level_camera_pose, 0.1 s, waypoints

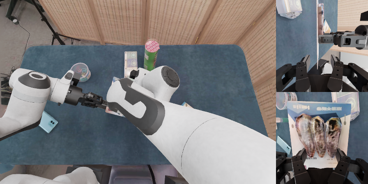R -72 689 237, -49 87 8, 86 50 -13, 62. L -148 657 208, 86 49 -15, 49 -87 -6, 46. Camera 862, -1 93 38, 100 1 0
R482672309451587508586550487062 L463664302586549485549413494046

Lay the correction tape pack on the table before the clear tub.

R482672309452587508586549487022 L464667302585550486550413492047
